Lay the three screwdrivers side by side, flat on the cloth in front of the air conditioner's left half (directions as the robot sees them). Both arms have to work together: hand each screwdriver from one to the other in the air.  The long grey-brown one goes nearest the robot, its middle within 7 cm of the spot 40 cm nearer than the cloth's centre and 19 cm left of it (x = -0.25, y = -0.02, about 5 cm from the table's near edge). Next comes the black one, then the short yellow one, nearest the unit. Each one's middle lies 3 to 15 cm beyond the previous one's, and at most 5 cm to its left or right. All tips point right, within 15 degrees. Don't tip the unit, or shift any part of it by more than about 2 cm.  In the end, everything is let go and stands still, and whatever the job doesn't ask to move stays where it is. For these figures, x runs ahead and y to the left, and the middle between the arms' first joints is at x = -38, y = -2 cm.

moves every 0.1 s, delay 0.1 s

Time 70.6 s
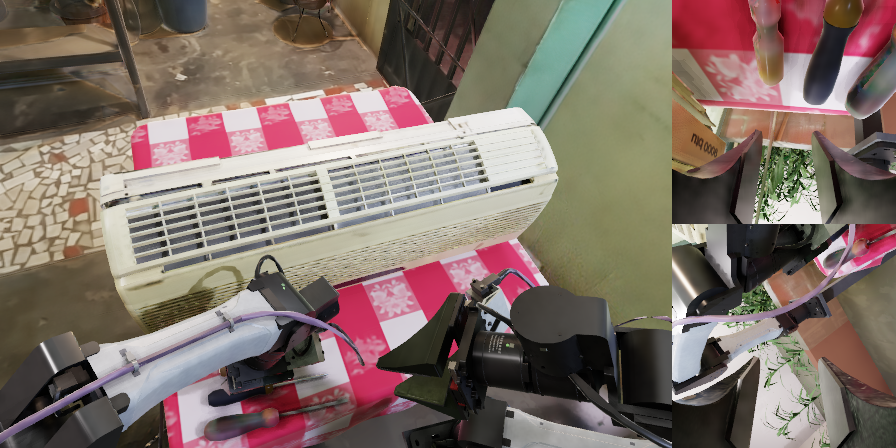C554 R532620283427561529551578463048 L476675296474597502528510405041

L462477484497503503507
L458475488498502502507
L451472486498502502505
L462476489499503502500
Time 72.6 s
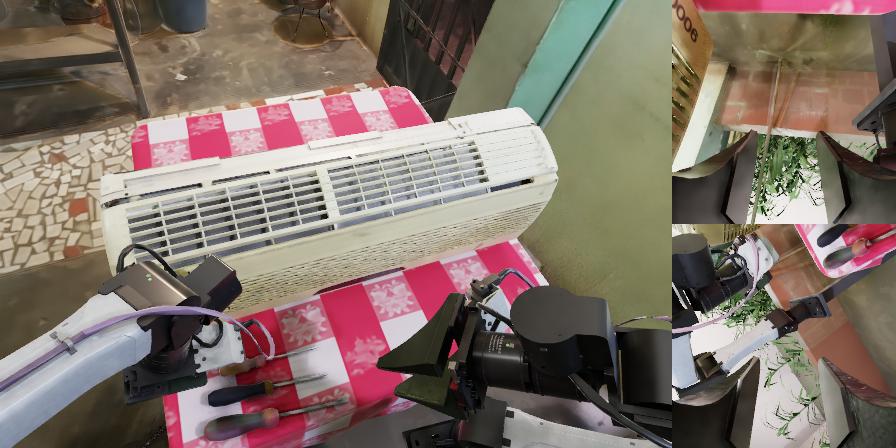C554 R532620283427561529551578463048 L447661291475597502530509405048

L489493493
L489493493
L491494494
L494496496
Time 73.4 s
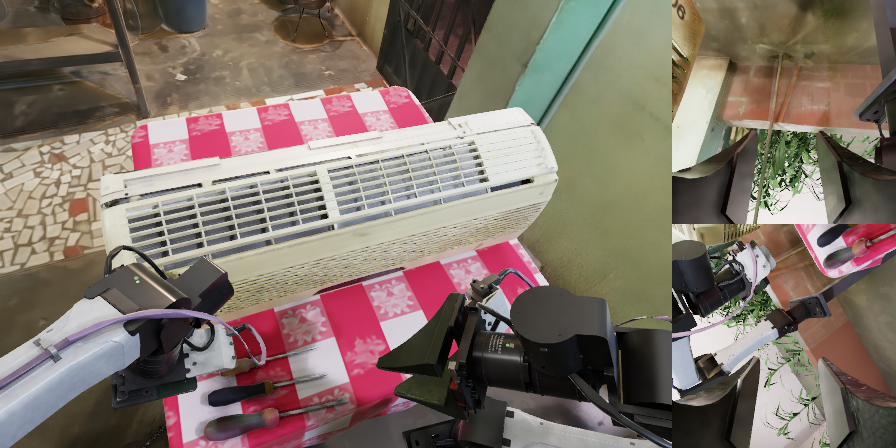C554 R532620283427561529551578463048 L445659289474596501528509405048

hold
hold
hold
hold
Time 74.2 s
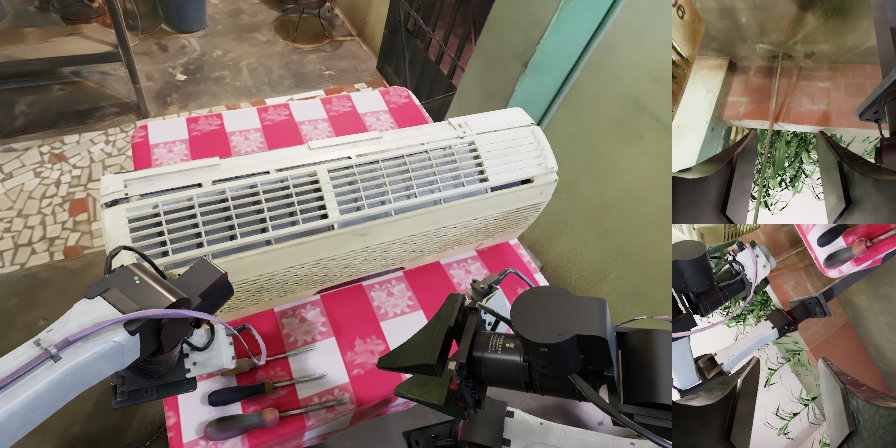C554 R532620283427561529551578463048 L445659289473596501528509405048

hold
hold
hold
hold
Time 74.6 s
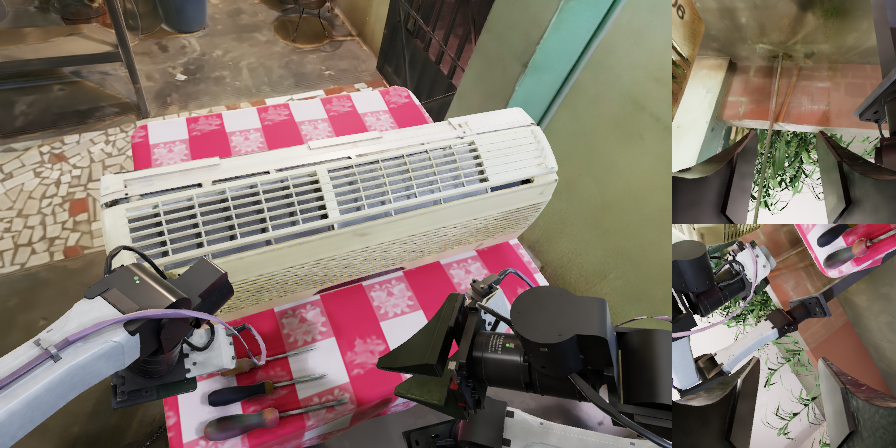C554 R532620283427561529551578463048 L445659289473596501528509405048

done
